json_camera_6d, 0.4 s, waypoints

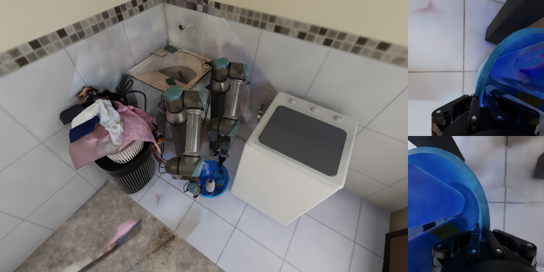R 162 308 1928, -11 74 66, 52 -52 68, 7. L -43 524 1763, 15 39 91, 52 -82 26, 9. Camera 1001, 0 -61 -79
{"right": {"position": [0.162, 0.308, 1.928], "rotation": [-0.849, -0.417, 0.324, 0.516, -0.523, 0.679], "gripper": 0.007}, "left": {"position": [-0.043, 0.524, 1.763], "rotation": [-0.843, -0.427, 0.326, 0.515, -0.815, 0.264], "gripper": 0.009}}

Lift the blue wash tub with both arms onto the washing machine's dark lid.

{"right": {"position": [0.174, 0.240, 1.773], "rotation": [-0.739, -0.532, 0.413, 0.658, -0.436, 0.614], "gripper": 0.000}, "left": {"position": [-0.078, 0.424, 1.632], "rotation": [-0.731, -0.543, 0.414, 0.656, -0.727, 0.203], "gripper": 0.000}}
